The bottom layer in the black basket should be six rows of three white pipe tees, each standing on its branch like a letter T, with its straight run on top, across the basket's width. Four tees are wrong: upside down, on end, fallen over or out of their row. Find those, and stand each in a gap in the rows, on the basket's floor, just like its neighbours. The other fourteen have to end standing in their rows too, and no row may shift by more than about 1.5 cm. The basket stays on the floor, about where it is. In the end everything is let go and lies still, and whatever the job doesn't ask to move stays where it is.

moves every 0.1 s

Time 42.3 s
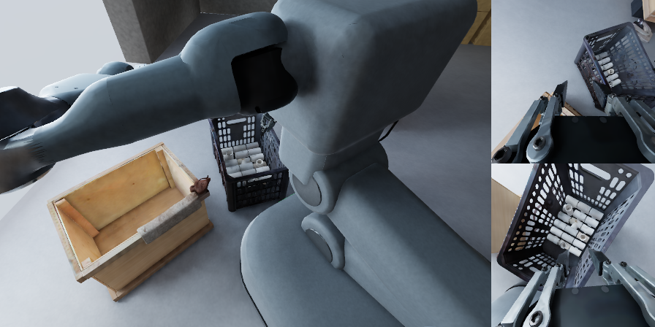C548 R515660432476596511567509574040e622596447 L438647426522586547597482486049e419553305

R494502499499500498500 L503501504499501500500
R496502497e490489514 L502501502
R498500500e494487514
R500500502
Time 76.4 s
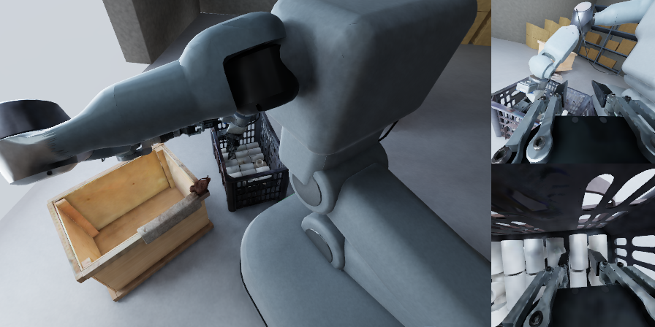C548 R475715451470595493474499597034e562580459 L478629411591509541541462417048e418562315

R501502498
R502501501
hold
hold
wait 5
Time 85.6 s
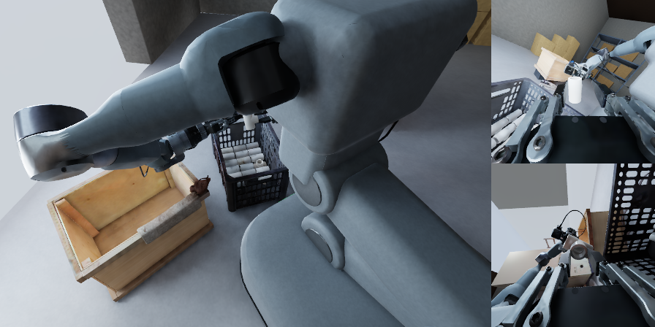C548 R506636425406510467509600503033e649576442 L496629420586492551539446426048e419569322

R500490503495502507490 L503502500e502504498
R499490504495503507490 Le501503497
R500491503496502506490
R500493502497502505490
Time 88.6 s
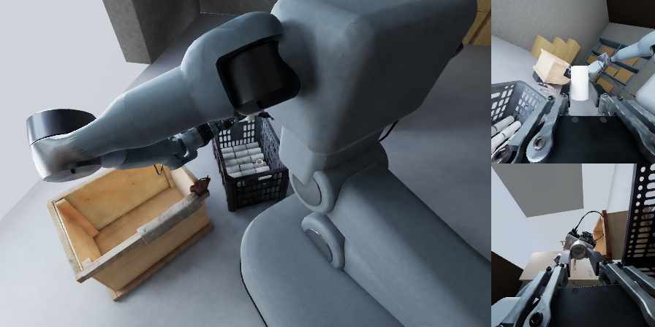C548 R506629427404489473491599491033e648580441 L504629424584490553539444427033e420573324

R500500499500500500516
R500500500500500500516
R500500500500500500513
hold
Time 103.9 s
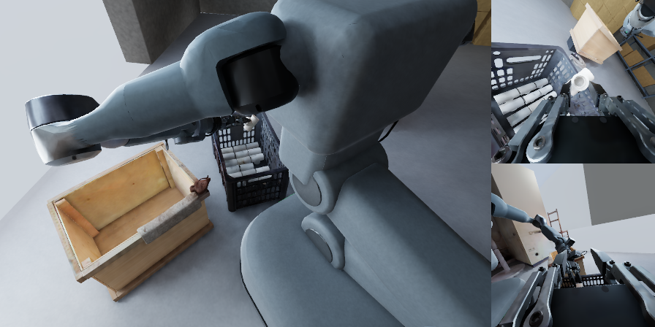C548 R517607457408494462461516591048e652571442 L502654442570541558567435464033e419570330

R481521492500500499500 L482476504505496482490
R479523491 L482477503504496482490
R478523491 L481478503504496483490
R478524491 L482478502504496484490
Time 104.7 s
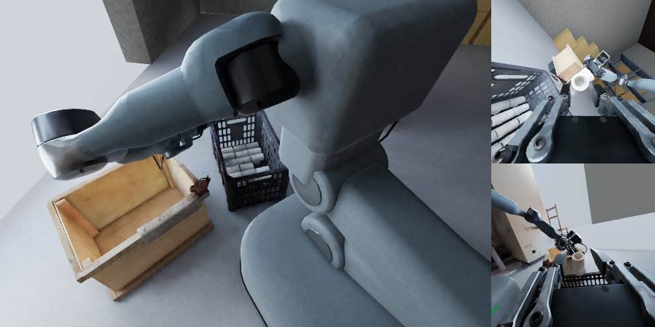C548 R503622451408495461461516591048e642584444 L493635444575503566538417460033e421575326

R491511497 L492490502503498491490e505511496
R492509499 L494491501502498492490
R493508498 L493492502501498494490
R495507498 L495494501501499495490
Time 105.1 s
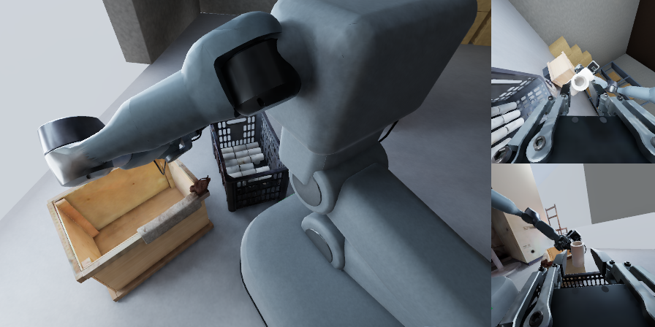C548 R501625451408495462461516591048e640587443 L491631444574494567531415458033e422578326

R496506499 L496496501501499496490
R496505499 L497496501501499496490
R496505498 L497495501501499496490
R496505498 L497495502501499496490
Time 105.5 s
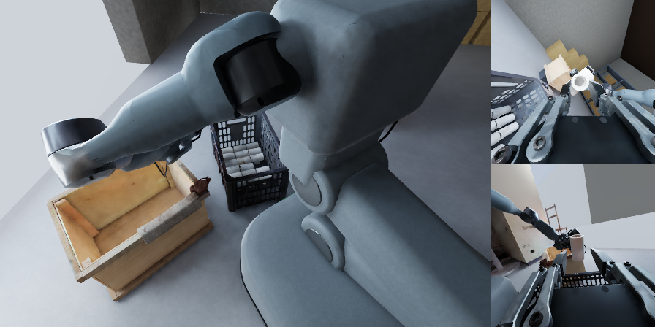C548 R499626450408495462461516591048e638588443 L489628444572488568526414457033e423579326

R496505498 L497496501500500496490
R498504499 L498499501
R499502500 L498500501
hold
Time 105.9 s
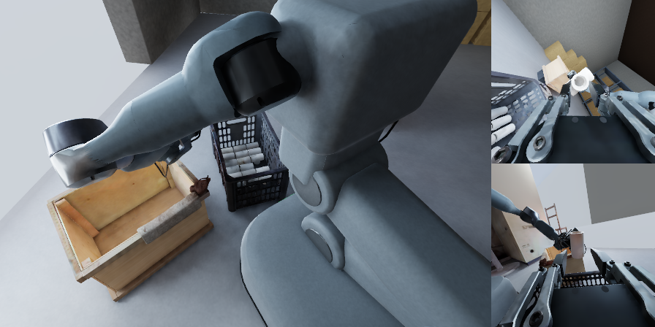C548 R498627450408495462462516591048e637589443 L488627444572486568523413457033e423580326

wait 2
R491501495
R484500491500500501500
R481499490
R483497492
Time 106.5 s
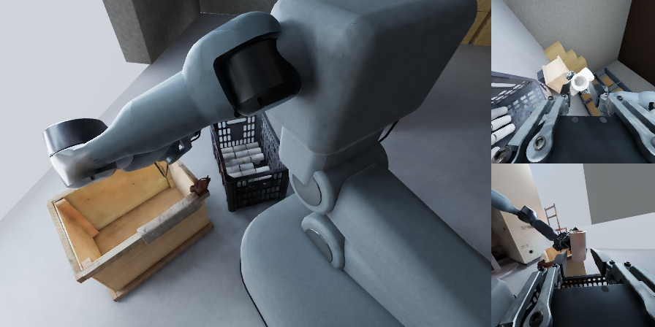C548 R493628447408494462462516591048e635592443 L488627444572486568523413457033e423580326

R487497495
R490498495
R493499497
R495499497
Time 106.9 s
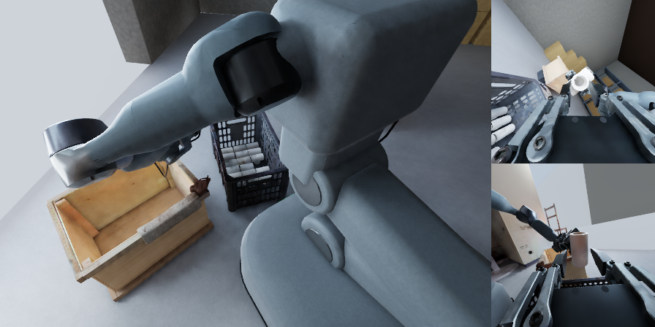C548 R490628446408494462462516591048e633593443 L488627444572486568523413457033e423580326

R497498499
R498498499
R499499500500499500474
R499499500500499500474
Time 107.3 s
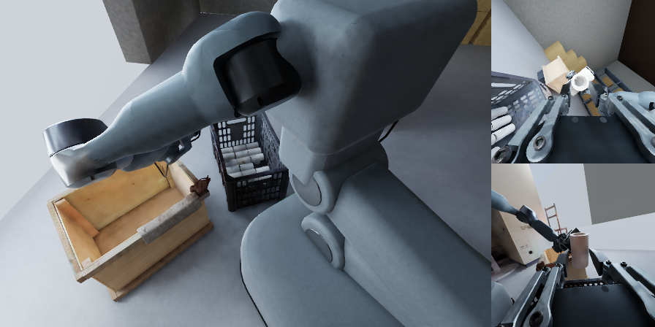C548 R489627446408494462461516591037e632593443 L488627444572486568523413457033e423580326

R499499500500500500482
R500500499500500500490
R500500499500500500490
R500500499500500500490
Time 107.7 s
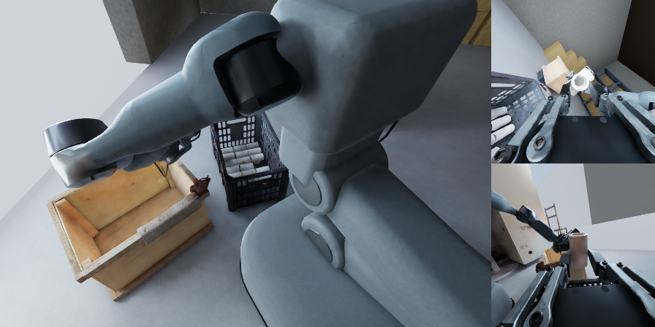C548 R489627446408494462461516591033e632593444 L488627444572486568523413457033e423580326

L501501500500500501517
L501501500500500501517
L500500500501500500513
hold
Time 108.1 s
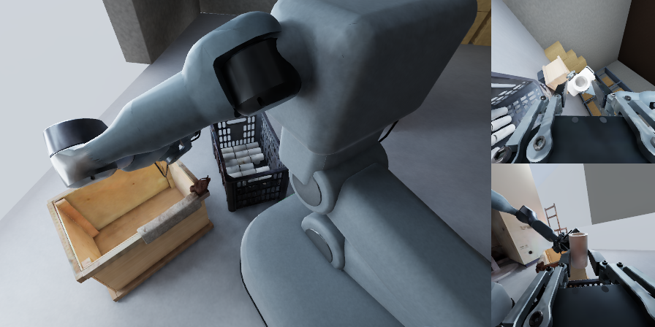C548 R489627445408494462461516591033e632593444 L488627444572486568523413457048e423580326

hold
hold
hold
L492502492
L485504485
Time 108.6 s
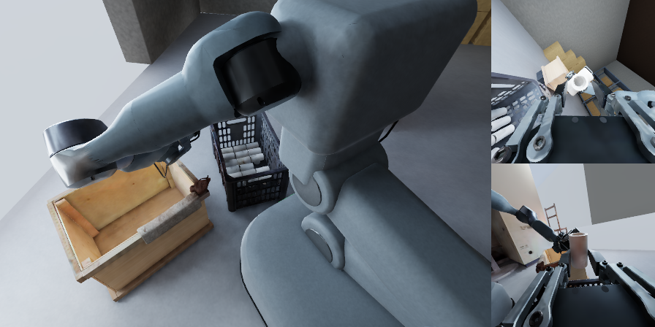C548 R489627445408494462461516591033e632593444 L488627444572485567523413456048e423580326

R503507500502500495490 L478506480
R505514499505500490490 L478505479
R508519498507500486490 L478503478
R509520497507499484490e513486502 L479502477
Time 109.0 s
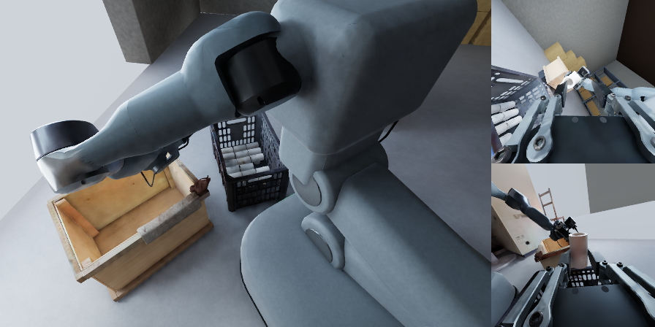C548 R491635445408512462464516592033e636589445 L478627435572485568523414456048e422577320

R510522496508499482490e511487501 L479499477e501493480
R509521498508500483490 L480498477e501494480
R510521497508500483490 L479495479
R510522497508499483490 L480494479
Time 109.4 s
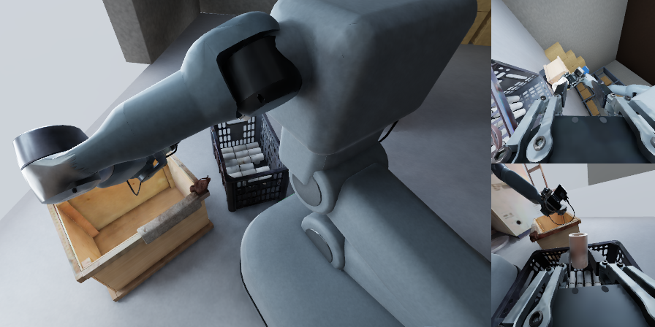C548 R495645444414537464468515593033e639584446 L471626426572485568523413456048e422574314

R509522496509499483490 L488497487
R509523497509499482490 L496499495
R510522496508499482490
R509522497508500483490
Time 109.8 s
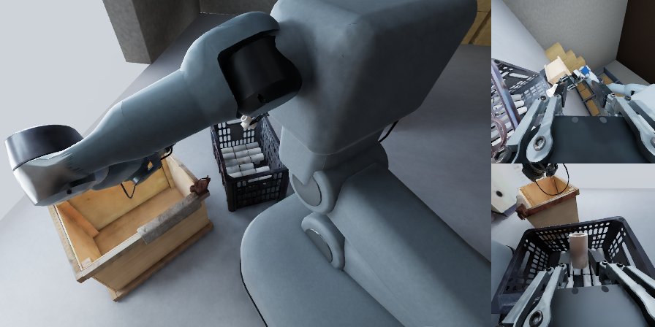C548 R501657443430565471471512595033e637581449 L468626423572485568524413456048e422572312

R508522495508499483490
R508523495508499483490
R507523497508499483490
R508524496508499483490
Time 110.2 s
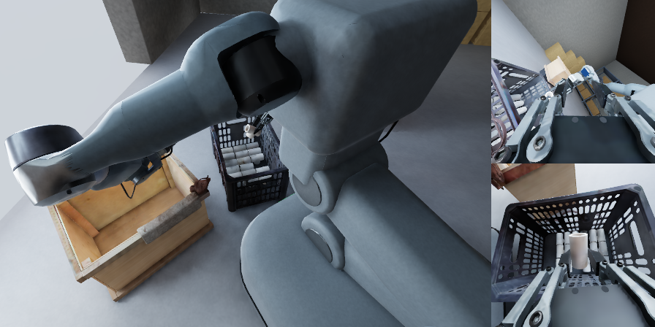C548 R505667442450584478474509596033e629580454 L468626423572485568524413456048e422572312

R508525497508499483490
R512527499510498481490e431431554 Le502503496
R516532504511498480490e418434544 Le503504495
R518533507511498479490
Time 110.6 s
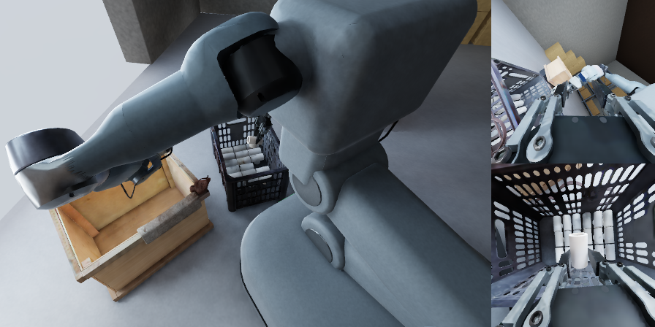C548 R508679438473595487475506597033e604561470 L468625423572485568524413456048e422573311

R517534508511499480490
R512534506510499482490
R508521506506498490490
R505518508505499494490
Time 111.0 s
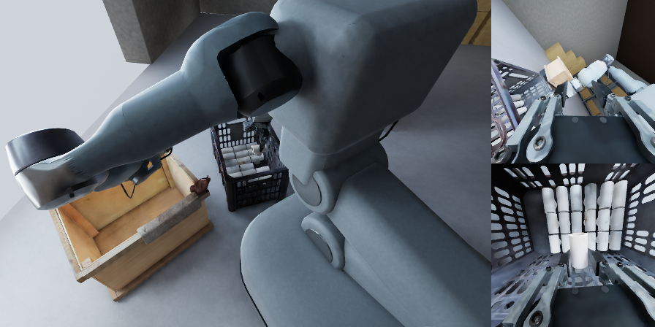C548 R512690439492600497474501597033e577554472 L468625423572485568524413456048e422573311

R505521506504500493490e465499493
R504522500503499493490e460500491
R502512505503500496490
R500510508
